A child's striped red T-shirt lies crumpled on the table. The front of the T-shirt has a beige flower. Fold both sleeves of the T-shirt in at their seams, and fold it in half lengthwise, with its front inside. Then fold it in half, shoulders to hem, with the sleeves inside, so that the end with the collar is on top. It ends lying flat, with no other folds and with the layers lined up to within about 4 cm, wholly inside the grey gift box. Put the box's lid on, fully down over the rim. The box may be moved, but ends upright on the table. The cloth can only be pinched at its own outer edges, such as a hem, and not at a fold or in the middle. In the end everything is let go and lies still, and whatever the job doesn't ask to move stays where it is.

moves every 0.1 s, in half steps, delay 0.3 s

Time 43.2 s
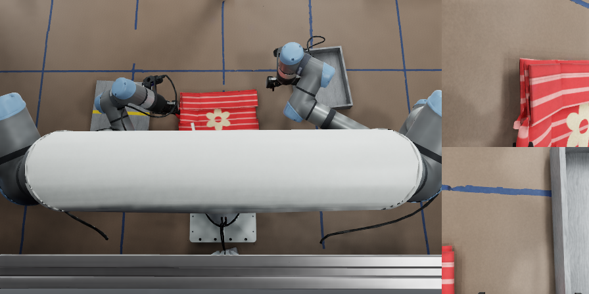C576 R559878406507600500600493505089 L451889387554584500584447503011

R397510437500502508500
R438506461
R467502480
R484502491
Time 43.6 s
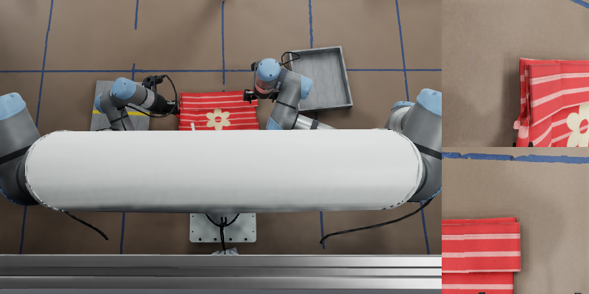C576 R537881394502600500600499504089 L451889387553584500584447503011

R492500494
R494500498
hold
hold
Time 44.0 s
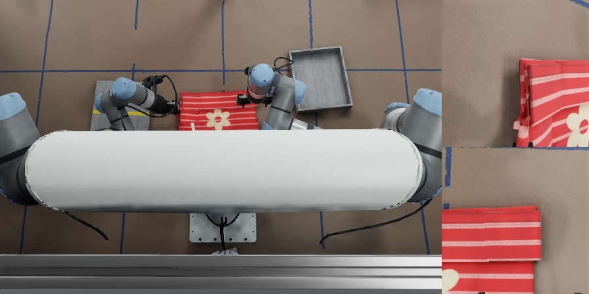C576 R531882391500600500600500504089 L451889387553585500584447503011

hold
hold
hold
hold
